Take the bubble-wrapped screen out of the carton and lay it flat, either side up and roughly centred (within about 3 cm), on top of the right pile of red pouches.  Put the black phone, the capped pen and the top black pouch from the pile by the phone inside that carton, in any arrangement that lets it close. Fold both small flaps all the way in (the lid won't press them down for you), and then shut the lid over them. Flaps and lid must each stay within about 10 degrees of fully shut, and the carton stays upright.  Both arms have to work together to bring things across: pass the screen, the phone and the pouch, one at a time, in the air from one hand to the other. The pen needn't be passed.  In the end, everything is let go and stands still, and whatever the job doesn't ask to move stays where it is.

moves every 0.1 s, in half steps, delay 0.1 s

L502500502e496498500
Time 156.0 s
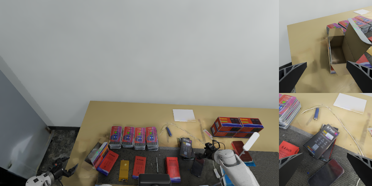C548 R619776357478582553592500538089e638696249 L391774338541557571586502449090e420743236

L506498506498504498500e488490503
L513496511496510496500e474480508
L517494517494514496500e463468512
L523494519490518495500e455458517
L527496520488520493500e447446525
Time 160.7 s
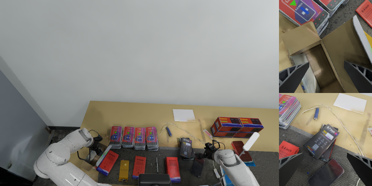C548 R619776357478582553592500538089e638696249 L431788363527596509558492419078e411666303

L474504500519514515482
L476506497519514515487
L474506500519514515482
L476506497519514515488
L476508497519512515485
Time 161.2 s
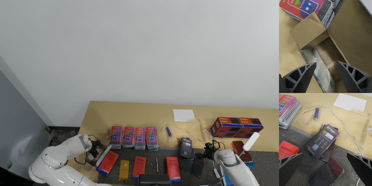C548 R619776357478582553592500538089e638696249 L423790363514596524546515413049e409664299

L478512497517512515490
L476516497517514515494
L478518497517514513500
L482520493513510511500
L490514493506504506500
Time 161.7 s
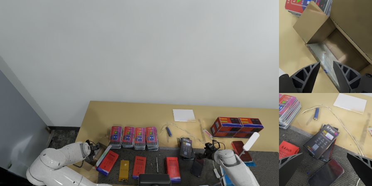C548 R619776357478582553592500538089e638696249 L417793364506592538533535412037e408663297

L492512492504504504500
L492512496506506506500
L492514494506504506500
L494512494504504506500
L494510494504504504500
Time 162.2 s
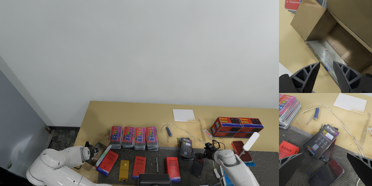C548 R619776357478582553592500538089e638696249 L414795364502589545525543414037e407665297

L494510496504504504500
L492512494504502504500
L496510494
L498506494
hold
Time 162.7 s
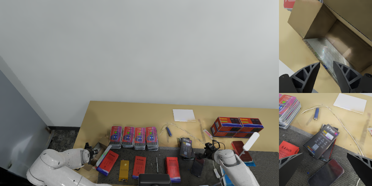C548 R619776357478582553592500538089e638696249 L413797363500588548522547415037e407667297

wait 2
L500512498
L500522496
L500524496
L498520494
L498512496
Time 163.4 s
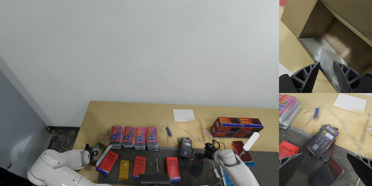C548 R619776357478582553592500538089e638696249 L412801362500588548522547414037e406670298

L500506496
L504506494
L508506492
L515506487
L521504485
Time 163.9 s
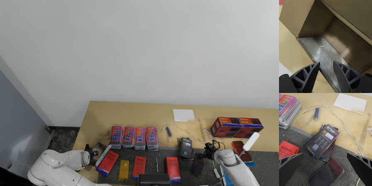C548 R619776357478582553592500538089e638696249 L412801363500587549522548415037e405671298

L525504482
L525504480
L523506481
L517506483
L513504485
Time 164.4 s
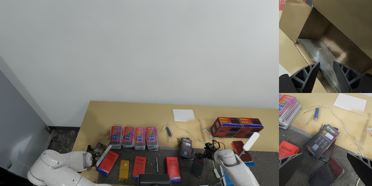C548 R619776357478582553592500538089e638696249 L417801361500587550522548415037e406670298

L509502487
L505496490
L502490494
L498488504
L495492510
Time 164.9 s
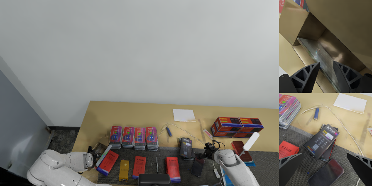C548 R619776357478582553592500538089e638696249 L418800359501588548522547414037e406669298

L487500513
L485504517
L491508513496484494500
L498508506491470488500
L502508506493466486500
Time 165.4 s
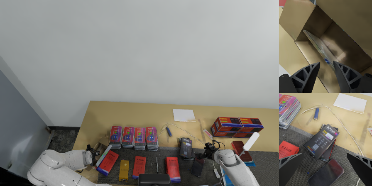C548 R619776357478582553592500538089e638696249 L416801361499588547527545415037e406670298

L502508506493464484500
L500508504491464485500
L500508508491466485500
L502508506491466485494
L500508504491464487494
